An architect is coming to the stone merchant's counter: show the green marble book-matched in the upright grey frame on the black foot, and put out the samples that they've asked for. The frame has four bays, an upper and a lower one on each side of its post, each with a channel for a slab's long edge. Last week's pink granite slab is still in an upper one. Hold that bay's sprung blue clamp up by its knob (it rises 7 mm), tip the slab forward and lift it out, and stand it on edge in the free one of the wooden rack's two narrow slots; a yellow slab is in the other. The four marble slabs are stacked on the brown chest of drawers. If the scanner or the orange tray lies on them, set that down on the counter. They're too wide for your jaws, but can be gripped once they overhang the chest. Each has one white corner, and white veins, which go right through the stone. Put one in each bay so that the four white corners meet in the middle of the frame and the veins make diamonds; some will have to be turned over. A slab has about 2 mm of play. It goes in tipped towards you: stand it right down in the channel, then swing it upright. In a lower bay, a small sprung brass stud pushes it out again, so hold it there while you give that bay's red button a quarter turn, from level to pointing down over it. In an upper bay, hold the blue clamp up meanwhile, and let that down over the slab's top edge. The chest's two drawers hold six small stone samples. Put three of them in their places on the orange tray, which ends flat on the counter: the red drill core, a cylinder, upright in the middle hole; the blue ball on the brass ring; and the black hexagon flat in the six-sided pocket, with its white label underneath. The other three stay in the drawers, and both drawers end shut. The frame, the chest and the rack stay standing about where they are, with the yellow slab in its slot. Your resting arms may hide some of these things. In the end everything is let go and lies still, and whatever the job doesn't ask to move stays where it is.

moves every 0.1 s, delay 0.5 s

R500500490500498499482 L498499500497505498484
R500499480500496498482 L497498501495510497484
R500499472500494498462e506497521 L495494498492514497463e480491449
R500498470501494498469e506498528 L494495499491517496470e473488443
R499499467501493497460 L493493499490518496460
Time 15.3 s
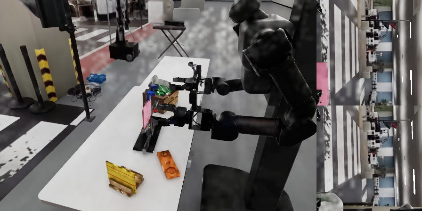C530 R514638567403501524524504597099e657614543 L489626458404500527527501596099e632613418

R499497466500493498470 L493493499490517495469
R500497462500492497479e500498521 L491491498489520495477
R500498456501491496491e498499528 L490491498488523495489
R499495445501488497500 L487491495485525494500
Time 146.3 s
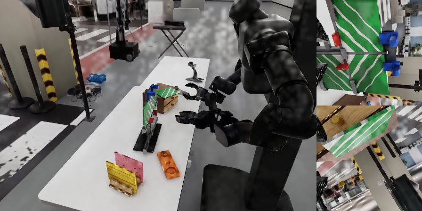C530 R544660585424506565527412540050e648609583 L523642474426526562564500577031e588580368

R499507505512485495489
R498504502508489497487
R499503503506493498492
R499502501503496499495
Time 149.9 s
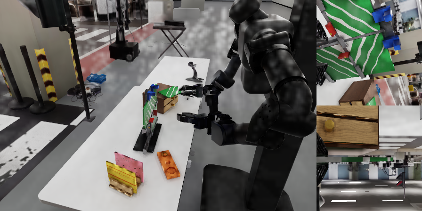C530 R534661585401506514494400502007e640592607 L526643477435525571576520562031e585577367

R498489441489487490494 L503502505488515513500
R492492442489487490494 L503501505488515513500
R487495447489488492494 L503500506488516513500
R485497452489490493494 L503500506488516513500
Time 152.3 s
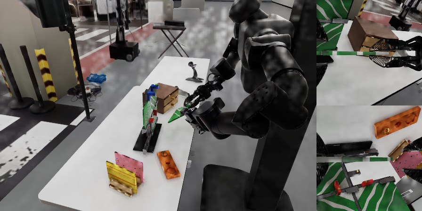C530 R538656519423545455441423525007e635591608 L533647484477546586560576475031e576569366

L491518529501500500494
L493514523501500500493
L495511516
L498507508500500499474
L501503503500500499475
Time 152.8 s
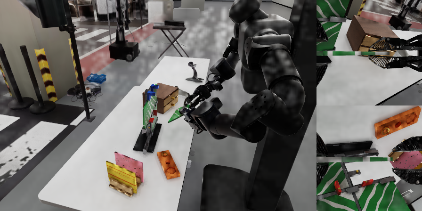C530 R538656519423545455441423525007e635591608 L532651489477546586559577475031e577576368

L501502500500500500484
L501501500500500500494
L501501500500500500493
L501501500500500500493
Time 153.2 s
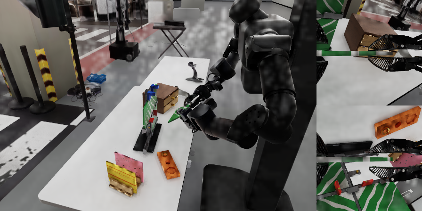C530 R538656519423545455441423525007e635591608 L529655498477545587559577476020e578588374

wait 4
R500501500500500500518
R500501500500500500518
R500501500500500500515
R500501500500500500506
hold
hold
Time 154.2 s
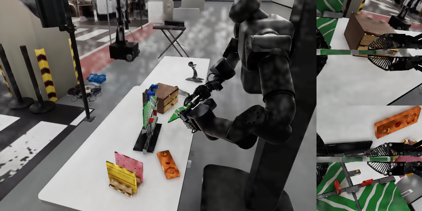C530 R538655519423545455441423525008e635591608 L529656498477545586559577475007e578589375

hold
hold
R507496504
R515491508
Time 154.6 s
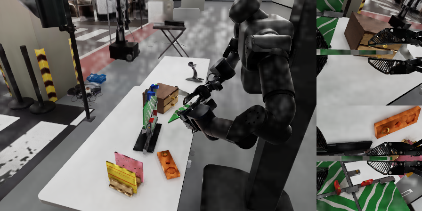C530 R538655519423545455441423525023e635591608 L529656498477545586559577475007e578589375

R525486513500500499508
R531483517500500499508
R529485515500500499507
R525488511
R514496502495503498500 L493502491499498497493
R506504495491507497500 L486505482498497493493
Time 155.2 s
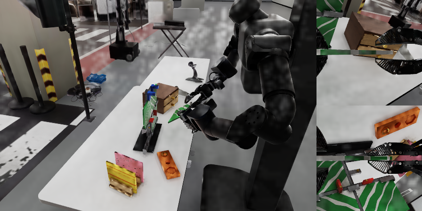C530 R540654520423545455441423525023e636588610 L529656498477545586559577475007e578589375

R494513487489509496480 L473510467496494490493
R487520482487510496479 L465512458495492487493
R481522479485512496473 L461513452494492486493
R480524479485513496483 L460513452494492487493
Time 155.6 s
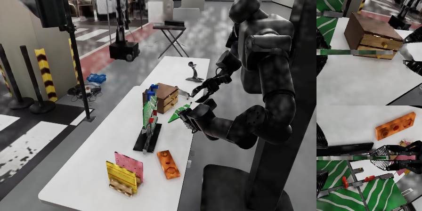C530 R551648527422545456441424527031e638575616 L529656498478545586560576476007e577588374

R475528474482515495493 L460512456494492488493
R472534469479517493500 L462511461495493489493
R470536468478519493500 L464508477497495493493
R470537468477519493500e500543435 L465507490498497497493
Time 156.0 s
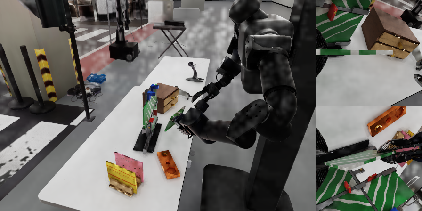C530 R549653521419542459442434548013e640585610 L520660485480553582575562478007e575584372

R473535471479517493500 L473503500
R477534475481516493500 L479502501
R481528479485514495500 L489501501
R483524482488512496500 L495500499
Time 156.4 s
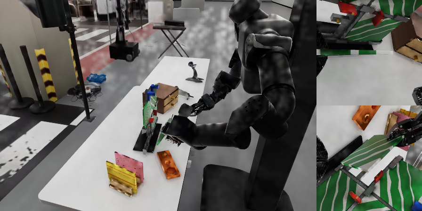C530 R539665509414538466451457576000e641605592 L506665469483562576587546482007e572582373

R487518488491508497500 L499500498
R491513492494505497500
R495507498497503498500
R498502500
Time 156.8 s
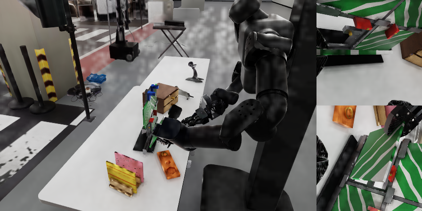C530 R528677496410537476469487594000e640618569 L497666469483563576588544483007e569587377

R499501502
hold
hold
hold
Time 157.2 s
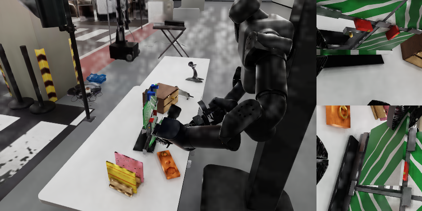C530 R524684491410539481479499598000e637621558 L496666469483563576588544483007e569587377

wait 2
R494500500500499501500 L493503501
R487500500 L485506502501501499493
R475499501500497501500 L485505504
R468498500500496501500e472503505 L487503503
R464498502500497502500e468503505 L494501503
R465498499500496502500 L498501504
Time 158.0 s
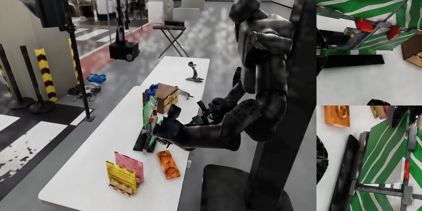C530 R523684491410539481479500598000e636622557 L496667468483563575588544483007e569588377

R470499498500496502500 L501502503
R472498500500497502500 L502503503
R477499502 L502504502
R480499502500498501500e479498505 L502506501
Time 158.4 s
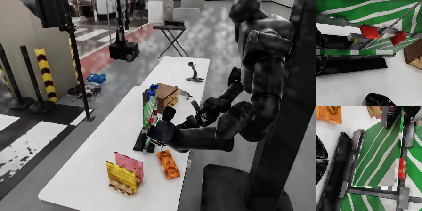C530 R514684491410538477476501597000e629623557 L491668469484563576588544483007e566591381

R486499501e482498507 L502507500
R490500502 L502508500
R494500500 L501507501
R496501499 L501507501
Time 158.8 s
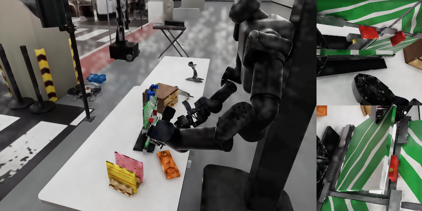C530 R502684490411536472471500596000e619623557 L491669470484563576588544482007e566592382

R495500499 L499505501
R495500500e489498505 L498504501
R494499501e488497507 L498503501
R495499501 L499502502
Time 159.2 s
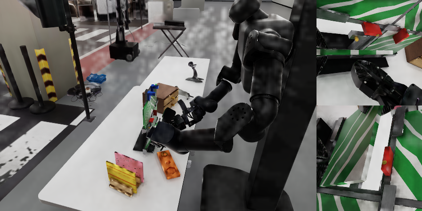C530 R496683491411535471469500595000e613623558 L491671470484563576588544483007e566593383

L499502502
L500502501
L500502501
L500502501
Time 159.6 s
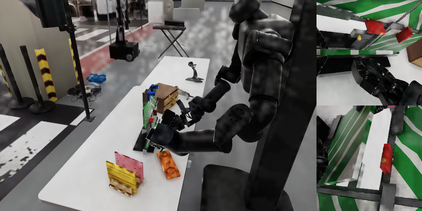C530 R494683491411535471470501595000e610622558 L491673470484563576588544483007e566594384

L500502501
L500502501
L500502501
L500502501
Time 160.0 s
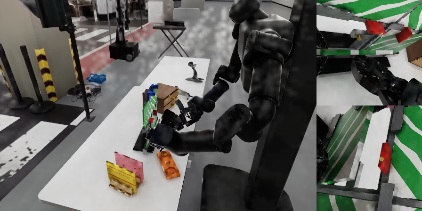C530 R494683491411535471469500595000e609622559 L490673470484563576588544483007e565594384

L500502501
L500502501
L500502501
L500502501
L500502501
L502501500500499499514
L504500498500499499509
L506493490500500500507
L506487482
L510480474
Re493498505 L515477470
Re492498506 L515476478502494500500
L514475490505489500500
L514476512508481500491
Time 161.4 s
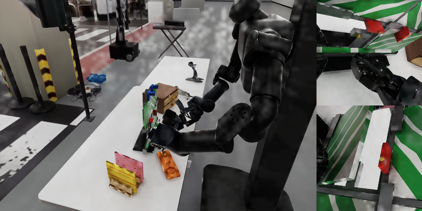C530 R494683491411535471469500595000e608622559 L492671468484563576588544483015e567591381

L508477526511474501491
R496501500 L511480537512476500488
R492500501 L508485536511477500494
R489497502e487497503 L499493537508484500500
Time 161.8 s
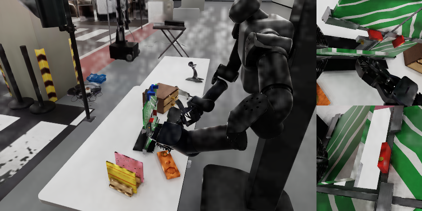C530 R493683491411535471469500595000e607621560 L495661458477560577589545491015e571580372

R488497503e486496504 L493503537505491499500
R489497502 L485508530503495500500
R490499502 L485510526
R494499500 L488511517
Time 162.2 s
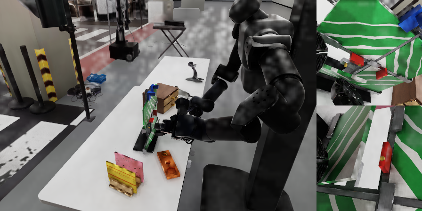C530 R493684491411535471469500595000e606621560 L496651467449548571584546529000e575574368

R496499502 L491508512
R496498502 L496505506
R496498502 L499503501
R496498503 L501503500
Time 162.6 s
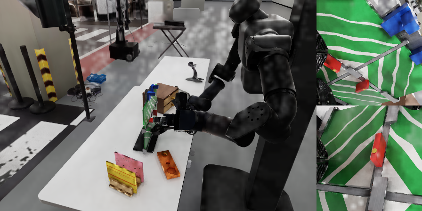C530 R489683492411535471469500595000e602620561 L492652480440543567579544543000e577587374

R496498503 L501502500
R497498503 L501502500
R497498503 L501502500
R496498503
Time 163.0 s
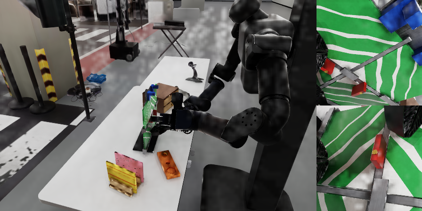C530 R488683492411535470469501595000e602620560 L489654485440543567579544543000e575593378

R496498503
R497498503
R497498503
R496498503
R496498503
R497498503
R497498503 L499507501
R496498503 L499514501
R496498503 L499516501
R497498503 L498514501
R497498503 L499513502
R496498503 L500512501
R496498503 L500511503
